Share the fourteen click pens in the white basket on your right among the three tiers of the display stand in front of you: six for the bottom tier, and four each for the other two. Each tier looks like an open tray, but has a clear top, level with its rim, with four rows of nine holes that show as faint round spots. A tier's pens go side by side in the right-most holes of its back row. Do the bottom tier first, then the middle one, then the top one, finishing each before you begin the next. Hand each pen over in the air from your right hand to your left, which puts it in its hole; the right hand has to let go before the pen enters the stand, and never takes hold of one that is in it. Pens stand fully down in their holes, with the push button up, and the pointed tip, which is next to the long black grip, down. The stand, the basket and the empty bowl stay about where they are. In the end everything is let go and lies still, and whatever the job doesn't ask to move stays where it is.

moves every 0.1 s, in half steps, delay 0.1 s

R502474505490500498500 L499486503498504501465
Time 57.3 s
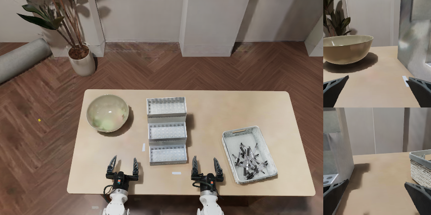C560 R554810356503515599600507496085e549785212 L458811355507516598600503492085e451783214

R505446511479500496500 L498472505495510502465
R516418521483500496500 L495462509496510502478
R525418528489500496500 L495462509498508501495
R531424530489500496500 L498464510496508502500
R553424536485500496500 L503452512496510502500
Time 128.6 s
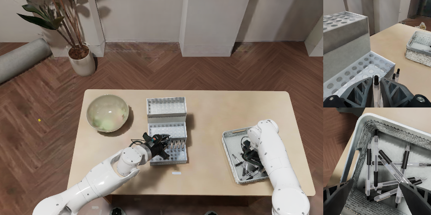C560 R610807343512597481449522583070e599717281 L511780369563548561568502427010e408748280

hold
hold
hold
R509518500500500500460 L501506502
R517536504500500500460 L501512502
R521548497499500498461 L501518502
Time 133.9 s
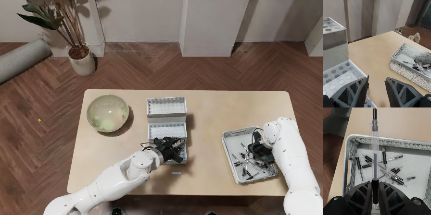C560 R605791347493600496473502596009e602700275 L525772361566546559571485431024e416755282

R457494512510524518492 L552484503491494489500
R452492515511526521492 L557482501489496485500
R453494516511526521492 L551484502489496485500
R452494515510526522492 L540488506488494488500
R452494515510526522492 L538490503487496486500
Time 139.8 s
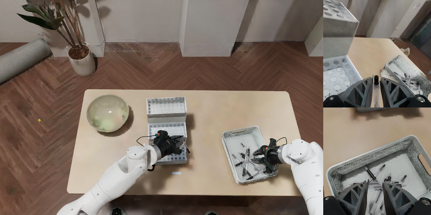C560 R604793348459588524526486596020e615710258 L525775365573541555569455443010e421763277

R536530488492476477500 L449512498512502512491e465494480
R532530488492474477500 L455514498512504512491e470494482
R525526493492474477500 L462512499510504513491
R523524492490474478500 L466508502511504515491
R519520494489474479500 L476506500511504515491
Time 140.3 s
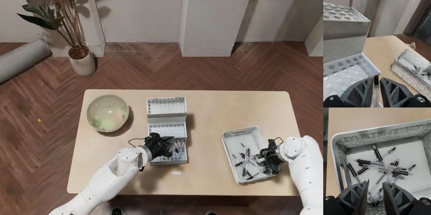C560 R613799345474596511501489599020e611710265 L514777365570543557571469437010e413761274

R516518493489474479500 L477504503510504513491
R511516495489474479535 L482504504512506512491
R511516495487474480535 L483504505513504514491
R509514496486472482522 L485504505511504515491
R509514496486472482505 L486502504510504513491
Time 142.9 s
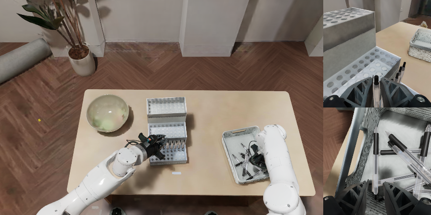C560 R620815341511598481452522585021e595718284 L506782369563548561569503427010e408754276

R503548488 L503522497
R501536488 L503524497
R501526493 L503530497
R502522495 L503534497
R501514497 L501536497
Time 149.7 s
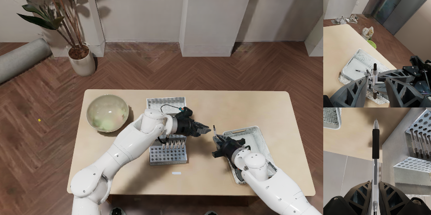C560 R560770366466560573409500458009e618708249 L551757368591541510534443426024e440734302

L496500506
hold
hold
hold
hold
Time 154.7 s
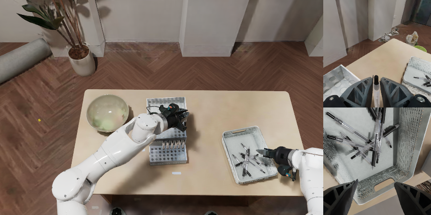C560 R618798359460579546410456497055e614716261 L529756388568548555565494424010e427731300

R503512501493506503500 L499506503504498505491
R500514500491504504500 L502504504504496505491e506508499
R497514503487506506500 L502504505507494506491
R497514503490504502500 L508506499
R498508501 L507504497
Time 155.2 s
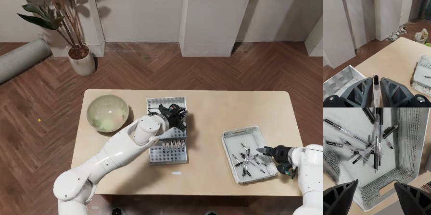C560 R619801360459581542412453505055e611717266 L528757391563548561569502427010e427732300

R501504497 L505502498
L503502497
L503502497
L504502498
L504502498
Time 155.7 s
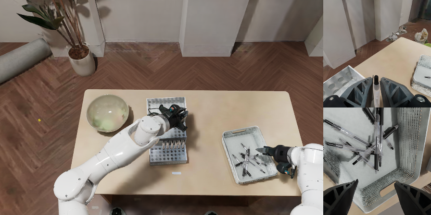C560 R619801360459581541412453506055e611718266 L528757390563548561569502427010e428732300

hold
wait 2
R476500491497504488500 L502506499
R455502483493508479500 L502512499501500502491
R438486484493506479500 L501518497
R446484487495504478500 L499522498
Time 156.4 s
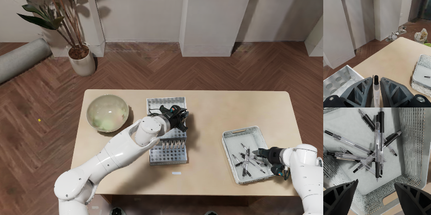C560 R615804357471588538408464512055e614715261 L529758390563548561568502427010e428732300

R457488491494504476500 L498524501
R462492493494504476500 L498526501
R467492495494504476500 L498532501
R470494496491506475500 L500536500
R472494497491506475500e486476528 L500538500
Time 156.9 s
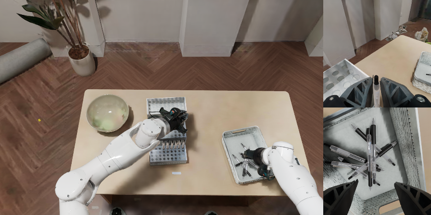C560 R607803353494595532403487520055e615711258 L529764390563548561568503427010e428734299

R475496498493504475500e481476532 L500536500
R480494500492504473500 L499526498
R478496499491504475500 L499518498
R478498499491504475500 L500510500500500500514
R481498497491506475500 L500508500500500500507
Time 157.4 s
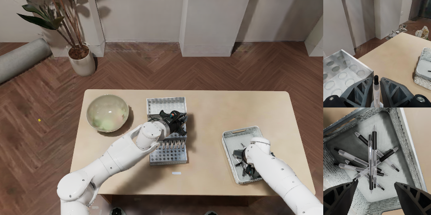C560 R602803352518596523404511527055e610707266 L529769390563548561568503427010e428736299

R479500498491506474500 L492496492
R481502495489504474500 L485486487
R484502498494502485500 L478474484
R493500503 L478470484
L481470487
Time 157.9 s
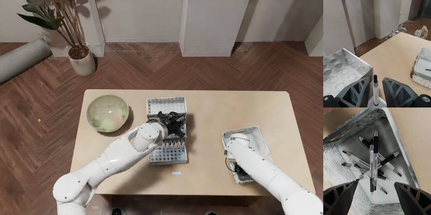C560 R599803351536592515409530529055e603705276 L526767387563548561568502427017e425736298

L486476489
L488480492e489506494
L490482493e493506494
L491488495
L491490495
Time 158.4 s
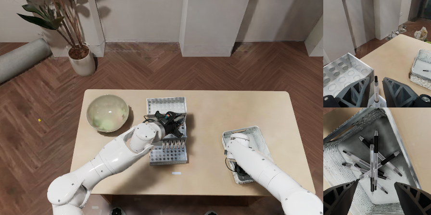C560 R599803351536592515409530529055e603705276 L524761385563548561568503427017e422735296

L489488496
L491486495
L493490499
L496496500
L496498500
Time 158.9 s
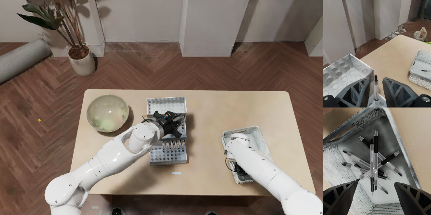C560 R599803351536592515409530529055e603705276 L523759384563548561568503427017e420735296

hold
hold
hold
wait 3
R511528504500500500460
R522554510500500500460
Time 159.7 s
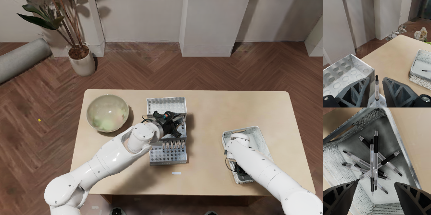C560 R599804351536592516409530529049e603706276 L522759384563548561568503427017e420735295

R527566506497500499473
R524560505497500499492
R517542504
R511528500
R505518502
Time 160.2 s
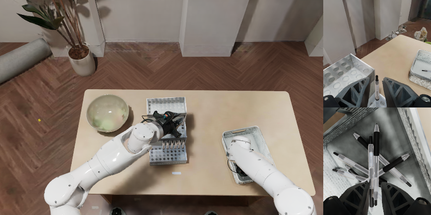C560 R604816353536592515409530529016e600711279 L522759384563548561568503427017e420735295

R505518502
R505514502
R505512502
R503506501
hold
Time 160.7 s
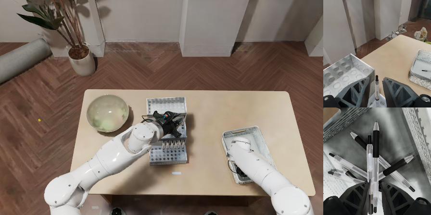C560 R606820354536592515409530530016e600713280 L522759384563548561568503427017e420735295

R500500500500500500485
R497500499500500500485
R498480501500500500493
R498462501500498500493
R501436508503500501493
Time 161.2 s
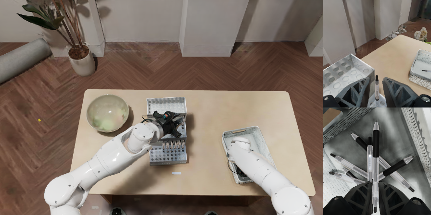C560 R605818353536592515409531529008e600712279 L522759384563548561568503427017e420735295

R502422510
R501404517510494513493
R498396521519490524493e556476428
R505408522523492527493e556490423
R502430519522490530493
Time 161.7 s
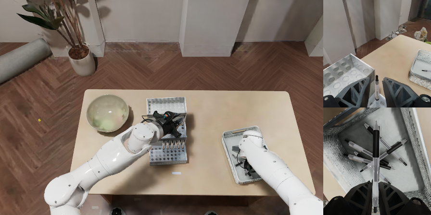C560 R605798356525594523405519526008e607706270 L522759384563548561568503427017e420735295

R502462510512494517493
R505484502504500505493
R498496501
R498496501
R499496503
R499496503
R501496502
hold
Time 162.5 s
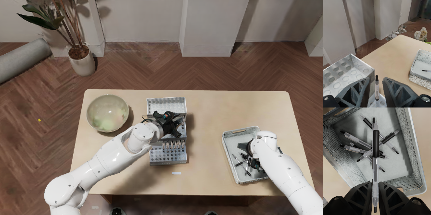C560 R605792358515594530403508523008e612706263 L522759384563548561568503427017e420735296

hold
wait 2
R488494503509490505493 L521494482497502499508
R475488507518480512493 L539486463495504498508
R467486504519476513493 L558482453495506493505
R464484503521476513493 L559484455495506493500
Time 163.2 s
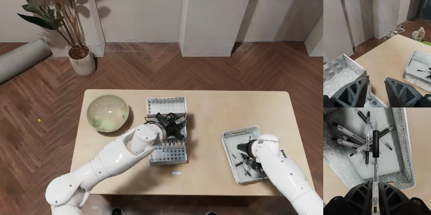C560 R601790359507592539401502514008e615707258 L527758380564549559568500426023e421735296

R457482506523476512493 L557492460493506494500
R452482506523478512493 L551492467493506494500
R446480506523478512493 L545496474494504496500
R444482507522476510493 L540496478496504495500
R444482507522476510493 L536498482495506493500
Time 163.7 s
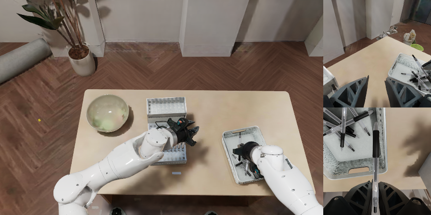C560 R589784362487581557401491491008e619710249 L539756371568549554565493424024e427737298

R444484507524478509493 L529500487493504494500
R445484504526480508493 L526502491493504494500
R443486503523478507493 L525502491493504494500
R443488503523478507493 L521502493493504494500
R443486505526480508493 L519500494493504494500
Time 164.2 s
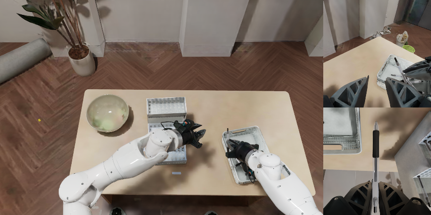C560 R575778365469564570406489468008e620712245 L545756368573549548561486422024e430738299

R467500499513490505493 L512500497
R473500499512490503493 L510500498497502497500
R467490504519488503493 L512500497495504498500
R467496499514488502493 L512500497495504498500
R471496498515488504493 L512498497
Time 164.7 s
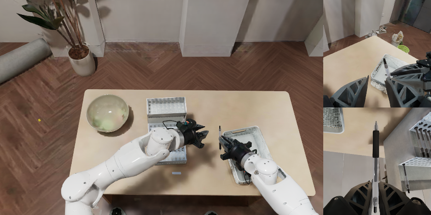C560 R566774367458550576411492456008e620713245 L548757367575549544559480421024e432738299

R476494500515490504493 L512498497497502497500
R484500498512492503493 L510498498
R487498499512492501493 L506498499497502497500
R491498500512492501493 L510500498
R491494500514492502493 L511500500497502497500
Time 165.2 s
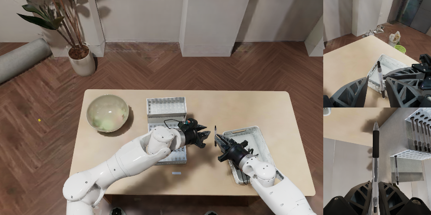C560 R561771367450538578415496447008e620714246 L550757366577549541557477421024e433738299

R493496499514492502493 L512500497497504497500
R493498499512492503493 L508500499
R497504497505496502493 L506498499
R498508496e501510497 L504498498
R499506498
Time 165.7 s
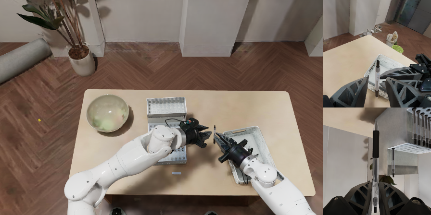C560 R560768368445528579418500443008e619715247 L551757366578548539555475421024e434738300

R499506498
R499508498
hold
hold
hold
hold
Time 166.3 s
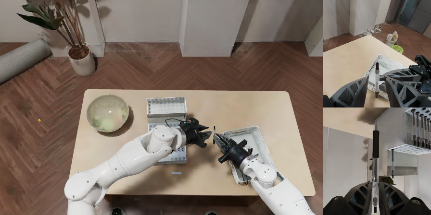C560 R560769367445529578418500442008e619716247 L551757366578548539555475421024e435738300

hold
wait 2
L517510510
L531518517
L536522517499498498500
L532520519
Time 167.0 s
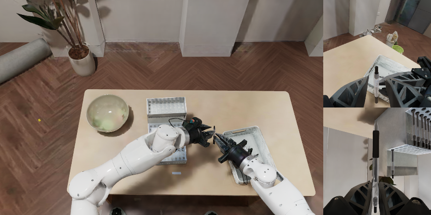C560 R559769367445529578418500442008e619716247 L556759368578548540555475421024e439738301

L525516513
L517512510
L507504506502500499476
L501502502502500499476
L497500499500500500489
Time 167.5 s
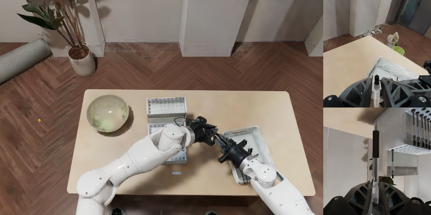C560 R559769367445529578418500442008e619716247 L560762371578548540556475421011e444738301

L497500499500500500491
R501500497500500500514 L497500499500500500491
R503498497500500500514 L498502501500500500491
R509494485500500500511 L498502501
R516490476
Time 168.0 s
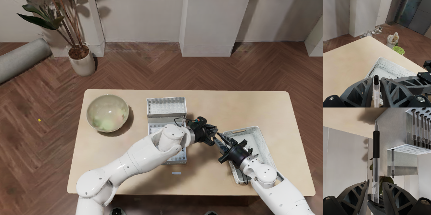C560 R560769367445529578418500443020e620716245 L560762370578547540556475421010e443738301

R539498470490504498500 L480498509
R559508465481508497500 L463496516503498503491
R553502472484508498500 L464494518503496503491
R554510483487508499500 L465488515503498503491
R558522488485506500500 L460486518505498502491
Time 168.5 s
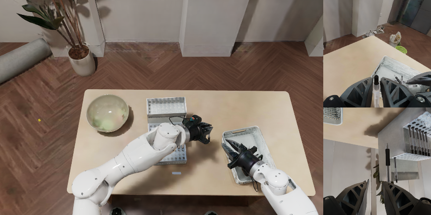C560 R570771359449539576416495446021e621716236 L554762373577548542557477421010e440738301

R569532489484508498500 L451484524
R546518495490506498500 L471490513
R544524496488508497500 L471488513503498501491e485504496
R552534495481508497500 L466488513505498502491
R555534496482508499500 L462490517
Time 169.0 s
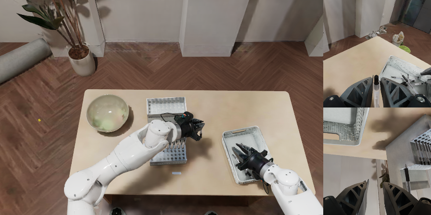C560 R583778357454550574413489452021e622716234 L545759377576548544558481421010e434737300

R554536498481510497500 L461492515503498503491
R556544497476514495500 L457488517506496504491
R552540499474516496500 L460486518506496504491
R545536502474514496500 L464488518505496502491
R537530504475514493500 L470488516506496504491
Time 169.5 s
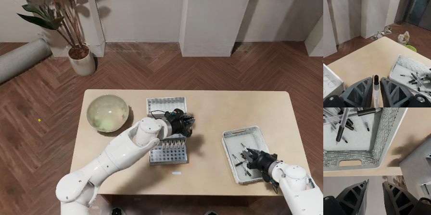C560 R597788356463565566408483466021e621715237 L535758381573549548561485422010e428736299

R530528504477516493500 L473490514506496504491
R521522504478516494500 L478492514506498504491
R519518505478516494500 L480494513506498504491
R516514506478516494500 L483496512506496504491
R513514505477516493500e492506532 L485496511506496504491
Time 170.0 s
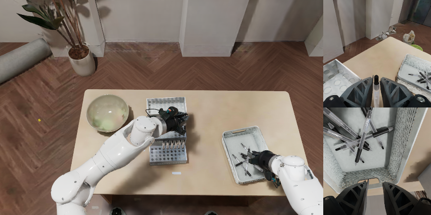C560 R605795356477580555403483485021e620714244 L529757384570549552564491424010e425735298

R509512505479516492540e490506533 L489496509505498502491
R504520500478516494540 L488496512505496502491
R505518498477518493536 L490498511506496504491
R506512504478518490517 L491500510506498504491
R498506505489508494506 L496498506
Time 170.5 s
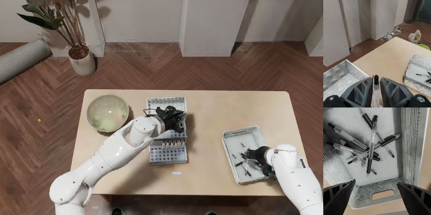C560 R608799356491591540401488505067e617714253 L526757386567548557566496425010e424734298

R498506505490508493500 L495498509503498503491
R506512499483516492500 L494500511504496505491
R499508503489510494500 L495500509
R498508505489510494500e481482537 L501502506503498501491
R503514501483516492500e473480547 L499502512503498503491
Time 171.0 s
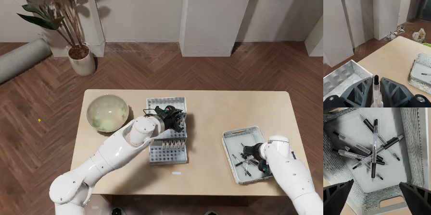C560 R609801357500596529402495517070e614713261 L524757388564549559568500426010e424734298

R501500508490510491500 L501502508
R500496509
hold
hold
hold
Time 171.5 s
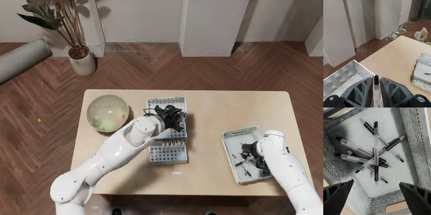C560 R609802357505597523403499523070e611711266 L524758390563549560568502427010e425734298

hold
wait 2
R501528506500500500460 L500506500
R500558515500500500460 L501512502
R500572511499500498466 L500518500
R501566508497498499485 L500522500
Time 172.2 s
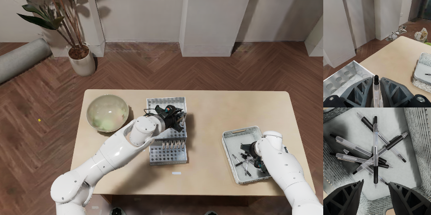C560 R610808360505597524403499523033e609713269 L524758390563548561568502427010e425734298

R502550504497498499495 L500524500
R503538503 L500526500
R502528504 L499532498
R502524504 L499536498
R500516500e490496511 L499538498
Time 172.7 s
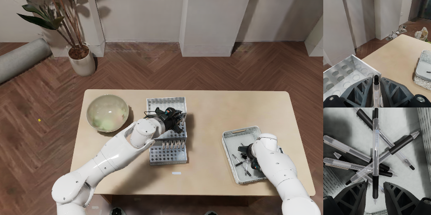C560 R610818362505597524402500522023e606718274 L524764390563548561568502427010e425736297

R499508498e493490510 L500536500
R501496502500500500477 L500526500
R498494505503500501477 L499518498
R501478502500502500490 L499510498500500500514
R501460502500502500492 L499510498500500500507
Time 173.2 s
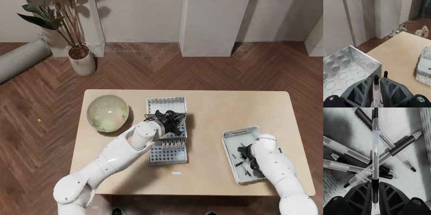C560 R610819361506597523402500522009e605717275 L524769390563548560568502427010e425738297

R499438507503500501492 L494498492
R498426510503500501492 L487488486
R498444510 L487486490
R496448511505500498492e503466492 L485484491
R497448503505500496492e507464486 L484480489
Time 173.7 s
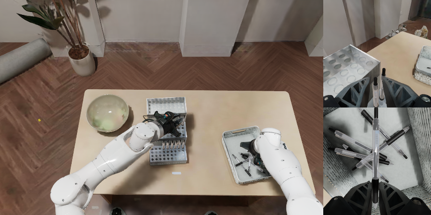C560 R610807362506597524403501522009e607711272 L523768388563548560568502427017e423738296

R499442507507500495492 L484478489
R498454505507502497492 L488480492e488506492
R496470502 L490486493e492508492
R490466493507502495492 L485476487
R484458483510502489492 L479462481
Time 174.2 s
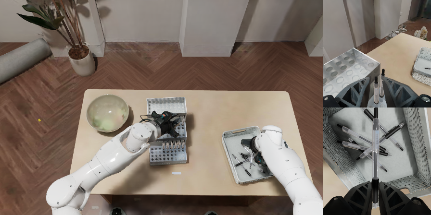C560 R609796362511596528403504523009e608705269 L520763386563548560568502427017e420738295

R484470488508500494492 L484470489
R492488497e503486492 L492486497
Re496490502
R501496502
R499496503
